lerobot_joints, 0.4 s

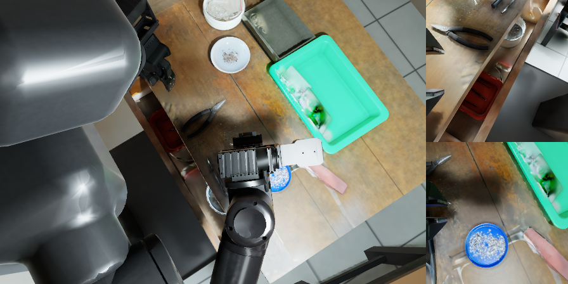R joints 8 -35 27 -134 -116 21 -90, 291 -112 118, 23 17 -96, -41 -88 -26, 14. L joints 14 63 -30 -136 -45 -10 -64, 215 143 91, 6 -35 -93, -46 82 -34, 41. Camera 126 -227 961, 13 21 -97, 85 -52 0
{"right_j1.pos": 7.7, "right_j2.pos": -35.0, "right_j3.pos": 26.9, "right_j4.pos": -133.6, "right_j5.pos": -115.8, "right_j6.pos": 21.1, "right_j7.pos": -89.8, "right_grip.pos": 13, "left_j1.pos": 14.1, "left_j2.pos": 62.9, "left_j3.pos": -29.6, "left_j4.pos": -135.7, "left_j5.pos": -44.5, "left_j6.pos": -10.2, "left_j7.pos": -64.5, "left_grip.pos": 39}

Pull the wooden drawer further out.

{"right_j1.pos": -12.7, "right_j2.pos": -40.6, "right_j3.pos": 56.2, "right_j4.pos": -128.6, "right_j5.pos": -118.0, "right_j6.pos": -4.2, "right_j7.pos": -89.9, "right_grip.pos": 12, "left_j1.pos": 6.4, "left_j2.pos": 55.3, "left_j3.pos": -41.1, "left_j4.pos": -134.7, "left_j5.pos": -55.0, "left_j6.pos": -18.2, "left_j7.pos": -78.7, "left_grip.pos": 37}
